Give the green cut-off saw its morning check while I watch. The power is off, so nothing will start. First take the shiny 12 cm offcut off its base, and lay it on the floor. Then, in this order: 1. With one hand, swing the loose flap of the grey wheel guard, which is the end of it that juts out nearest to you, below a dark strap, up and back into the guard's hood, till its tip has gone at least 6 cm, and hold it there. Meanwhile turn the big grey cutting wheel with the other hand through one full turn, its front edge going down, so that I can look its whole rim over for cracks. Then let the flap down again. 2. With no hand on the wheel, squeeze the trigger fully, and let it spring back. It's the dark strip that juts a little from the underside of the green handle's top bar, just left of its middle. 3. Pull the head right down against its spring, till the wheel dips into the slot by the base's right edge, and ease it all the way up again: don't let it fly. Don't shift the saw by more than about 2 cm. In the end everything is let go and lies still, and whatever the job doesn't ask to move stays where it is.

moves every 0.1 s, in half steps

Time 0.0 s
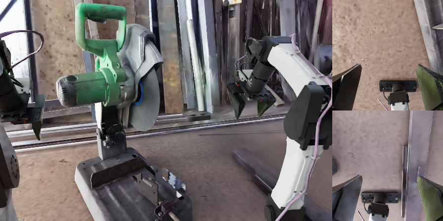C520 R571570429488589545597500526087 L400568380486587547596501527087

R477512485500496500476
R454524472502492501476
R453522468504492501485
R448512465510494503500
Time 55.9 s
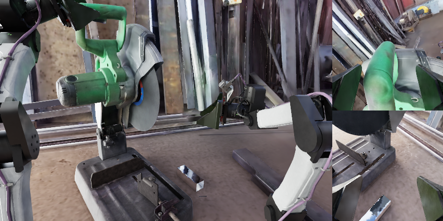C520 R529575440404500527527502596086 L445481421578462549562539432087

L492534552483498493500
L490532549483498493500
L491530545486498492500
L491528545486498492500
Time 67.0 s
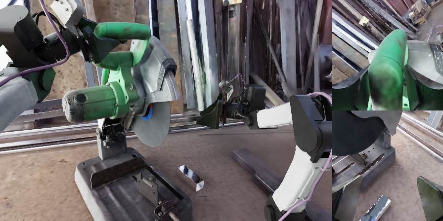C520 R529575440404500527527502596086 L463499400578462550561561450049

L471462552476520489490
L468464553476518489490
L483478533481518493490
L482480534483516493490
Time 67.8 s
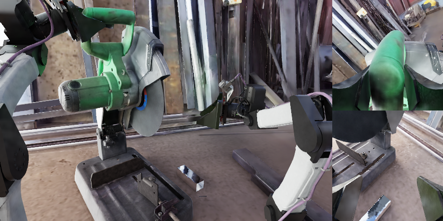C520 R529575440404500527527502596086 L451489416577462552564545438046

L482486534485512494490
L485486533485510494490
L488490528487510494490
L489492526489510495490
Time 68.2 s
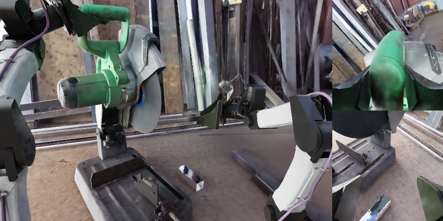C520 R529575440404500527527502596086 L446487423576462553565538435046

L496496513490510497490
L499496512492508498490
L498496514492508498490
L496496515490508497490
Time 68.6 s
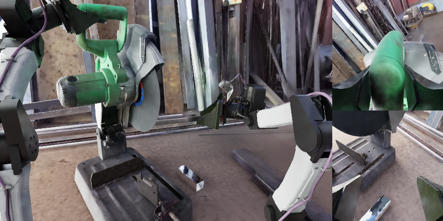C520 R529575440404500527527502596086 L444486426575463554565535433045

L499498510492508498490
L502498507494508498490
L499498510494506498490
L496496513493504496490
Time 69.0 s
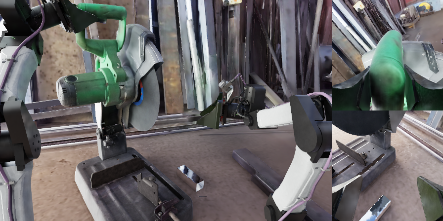C520 R529575440404500527527502596086 L443486427577465552563534430044

L493496519493502494490
L490496520494500492490
L490496520496498491490
L490496520497496489490
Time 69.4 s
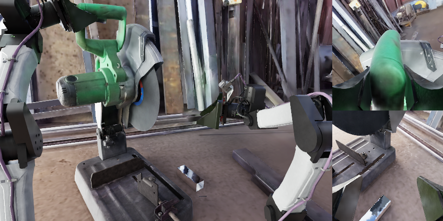C520 R529575440404500527527502596086 L444486427579467551561534428042

L490494520497496489490
L490496520497496489490
L490494520497496489490
L490496520497496489490
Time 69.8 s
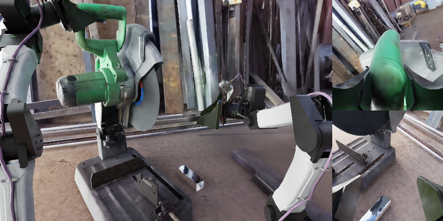C520 R529575440404500527527502596086 L444486427580467551560534428042

L488494520497496489490
L488494520497494489490
L488494520497494489490
L488494520497492489490
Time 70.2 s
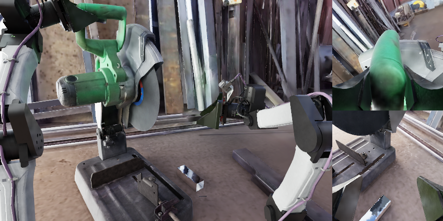C520 R529575440404500527527502596086 L444486427580467550559534427042

L488494520499492489490
L488494520499492489490
L488494520499492489490
L494496513501492490519
L499498504503492490519
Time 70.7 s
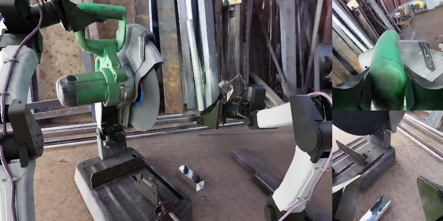C520 R529575440404500527527502596086 L443486428578465551561532428050

L498500506502492492540
L505504491503500503529
L508504486504502509518
L511510482503504511500
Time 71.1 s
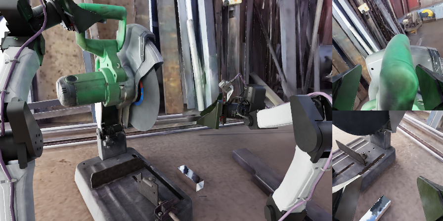C520 R529575440404500527527502596086 L442484430573459555567528431086

L513514483501506513500
L516514482500508515500
L516512482502508515500
L502518471502508515500
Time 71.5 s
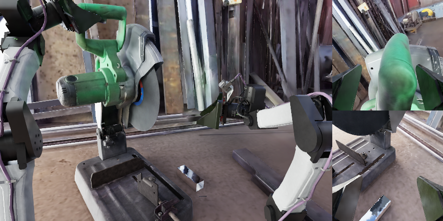C520 R529575440404500527527502596086 L442485429574460554566529431086

L489522466501506513500
L472526459502504509500
L460524458502502507500
L450528455
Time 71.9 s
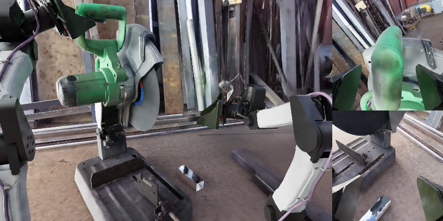C520 R529575440404500527527502596086 L439488423576462554565532431086

L450528457501506504500
L455528460499506502500
L473520472498506501500
L480520474496506501500
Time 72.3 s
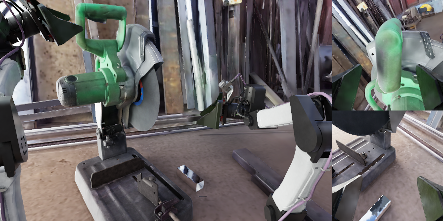C520 R529575440404500527527502596086 L432491419576462552564534432086

L482516474495506503500
L475518478494504500500
L475518485494502500500
L475522493490502499500
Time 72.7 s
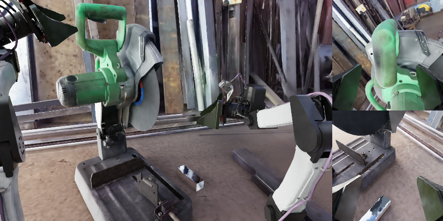C520 R529575440404500527527502596086 L430492414577462551563537432086

L476524495490502499500
L476524497488502497500
L473526501488502497500
L476524506487502496500
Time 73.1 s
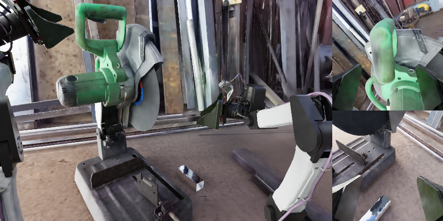C520 R529575440404500527527502596086 L428492412578462550562539432086

L478522511487502496500
L479522517485500496500
L480522521485500494500
L478522521485500494500
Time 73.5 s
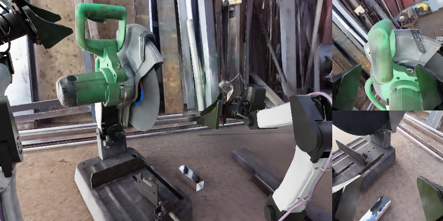C520 R529575440404500527527502596086 L428492410578462549562539432086

L477522523485500494500
L479522523487500494500
L483520522489500495500
L488516520490500497500
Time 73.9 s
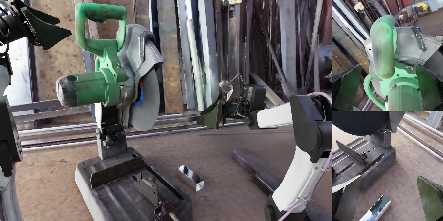C520 R529575440404500527527502596086 L427494412578463551562536430086

L492510512494500498500
L496504507
L497500503
hold
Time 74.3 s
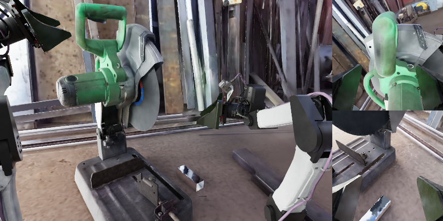C520 R529575440404500527527502596086 L426495413578464551562534430086

hold
hold
hold
hold
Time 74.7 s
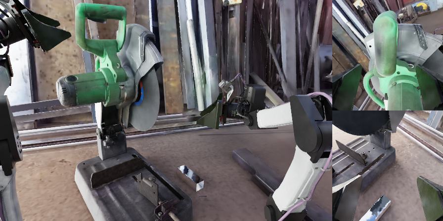C520 R529575440404500527527502596086 L426495413578464552563533429086

hold
L501496498
L501498496
L501498496
L503498497
L503498497
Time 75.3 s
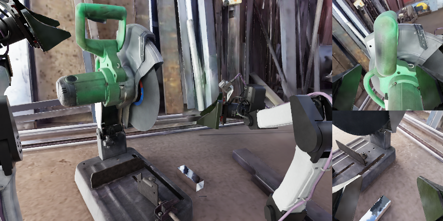C520 R529575440404500527527502596086 L425495414578464552563533429086

L503498497
L503498497
L503498497
hold
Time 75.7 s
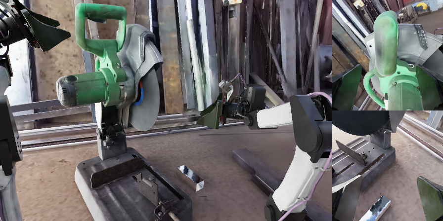C520 R529575440404500527527502596086 L425495414578464552563533429086

hold
hold
hold
hold
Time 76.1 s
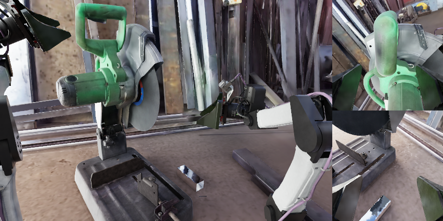C520 R529575440404500527527502596086 L425495414578464552563533429086

done
